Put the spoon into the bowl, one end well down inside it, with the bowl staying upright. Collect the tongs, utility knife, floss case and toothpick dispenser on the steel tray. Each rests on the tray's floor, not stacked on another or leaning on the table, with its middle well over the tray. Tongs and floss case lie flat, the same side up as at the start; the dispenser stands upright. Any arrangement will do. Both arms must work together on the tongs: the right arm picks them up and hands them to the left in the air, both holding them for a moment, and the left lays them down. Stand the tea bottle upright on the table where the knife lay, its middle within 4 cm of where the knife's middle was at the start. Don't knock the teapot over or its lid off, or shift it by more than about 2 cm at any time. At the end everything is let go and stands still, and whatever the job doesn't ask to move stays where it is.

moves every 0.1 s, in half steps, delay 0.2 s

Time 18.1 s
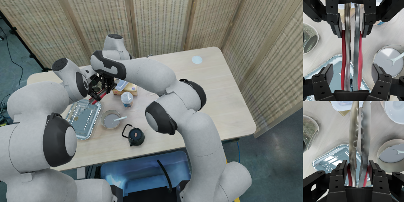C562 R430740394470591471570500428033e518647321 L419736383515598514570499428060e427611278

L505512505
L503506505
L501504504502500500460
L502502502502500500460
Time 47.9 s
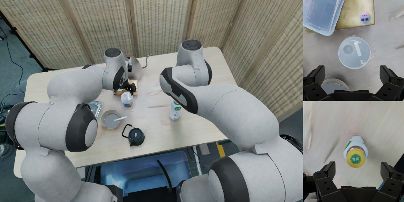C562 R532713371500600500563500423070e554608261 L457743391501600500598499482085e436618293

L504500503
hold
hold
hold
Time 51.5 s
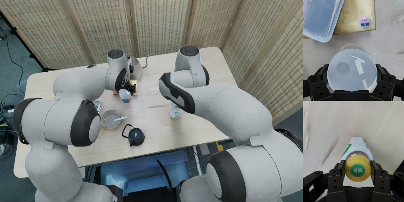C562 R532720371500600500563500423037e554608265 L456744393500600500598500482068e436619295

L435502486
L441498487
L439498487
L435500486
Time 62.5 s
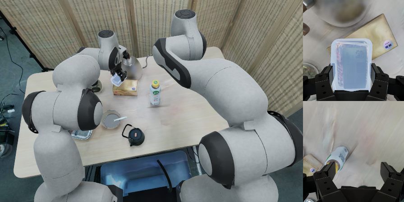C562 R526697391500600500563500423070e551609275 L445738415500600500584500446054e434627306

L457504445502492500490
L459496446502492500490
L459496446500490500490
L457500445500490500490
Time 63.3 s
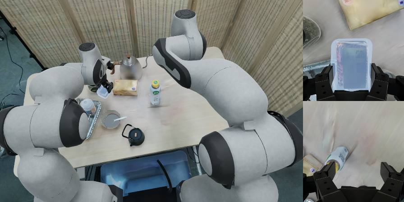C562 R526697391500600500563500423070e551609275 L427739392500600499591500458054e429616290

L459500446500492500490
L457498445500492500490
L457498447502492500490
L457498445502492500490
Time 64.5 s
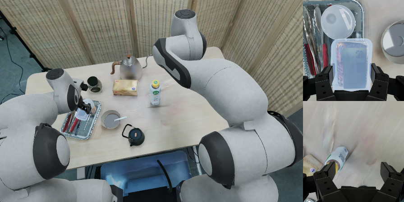C562 R526697391500600500563500423070e551609275 L401742359500600499598500478054e424610269

L478560474
L486566487
L491564492
L496538497
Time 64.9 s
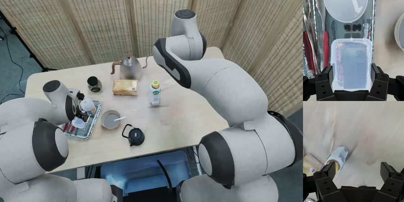C562 R526697391500600500563500423070e551609275 L396752354500600500598500479054e423610273

L498530502
L500528502
L500540502
L502534502
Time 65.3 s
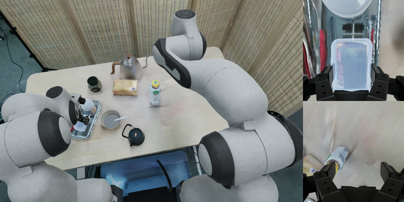C562 R526697391500600500563500423070e551609275 L395761353500600500598500479054e422613281

L501520504
L500514502
L498516502
L500518502
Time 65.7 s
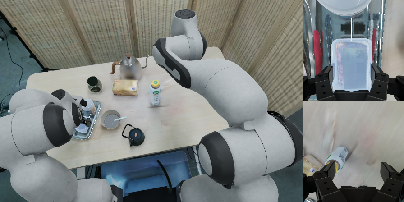C562 R526697391500600500563500423070e551609275 L396767353500600500598500479054e421615287

L502516502
L500514502
L500510502
L500504502
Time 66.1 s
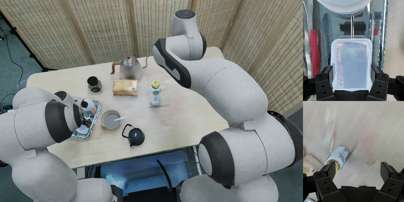C562 R526697391500600500563500423070e551609275 L396770353500600500598500479054e421616290

hold
hold
hold
L500500502500500500514
L500498502500500500514
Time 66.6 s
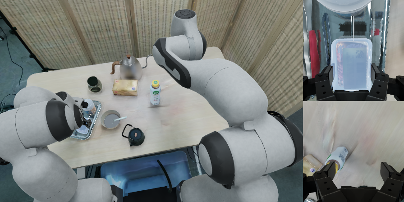C562 R526697391500600500563500423070e551609275 L396771353500600500598500479054e421617291

L500496500500500500514
L500496500500500500508
L500474498
L500454498
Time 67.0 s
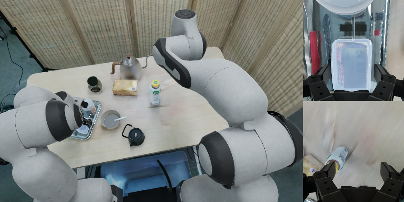C562 R526697391500600500563500423070e551609275 L395770353500600500598500479068e421616289

L501422496
L501408494
L495400493
L487400493
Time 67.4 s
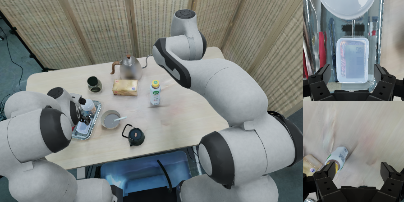C562 R526697391500600500563500423070e551609275 L395759354500600501598500479068e422613280

L477406494
L471412493
L477434492
L485454493
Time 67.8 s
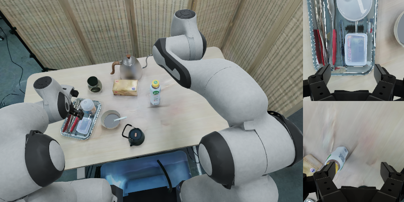C562 R526697391500600500563500423070e551609275 L392739353500600501598500479068e424609262

L493482497
L496496497
hold
hold
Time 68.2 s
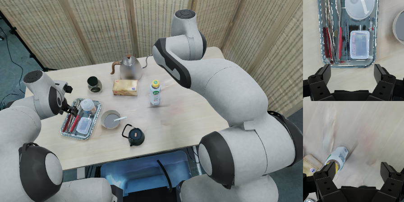C562 R526697391500600500563500423070e551609275 L390730352500600501598500479068e424608255

hold
hold
hold
hold
hold
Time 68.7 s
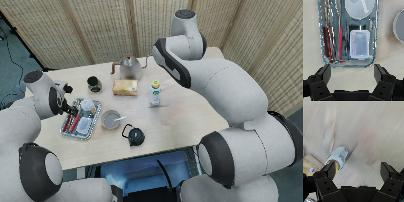C562 R526697391500600500563500423070e551609275 L389731352500600500598500479068e424608255

hold
hold
hold
hold
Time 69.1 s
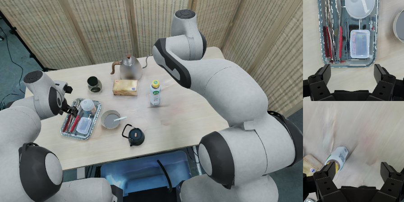C562 R526697391500600500563500423070e551609275 L389731352500600500598500479068e424608255

hold
hold
hold
hold
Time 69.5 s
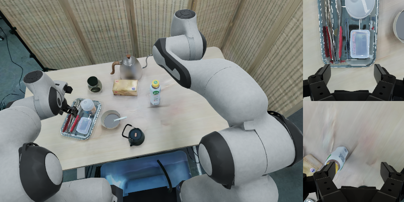C562 R526697391500600500563500423070e551609275 L389731352500600500598500479068e424608255

done
